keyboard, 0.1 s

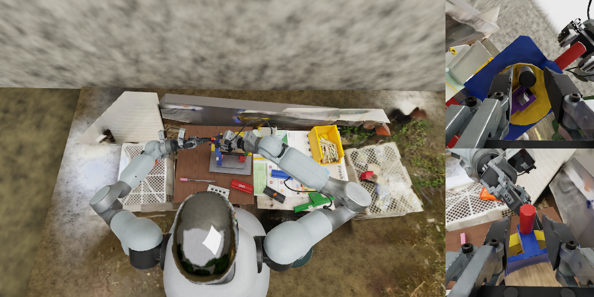R -48 1019 397, -81 50 30, 35 0 94, 29. L -79 1071 421, 98 -17 11, -6 -76 -65, 29. Camera 1337, 0 94 33, 100 0 0

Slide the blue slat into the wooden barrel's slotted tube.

R> d4 r1 s1 L> a4 f1 s1 z2
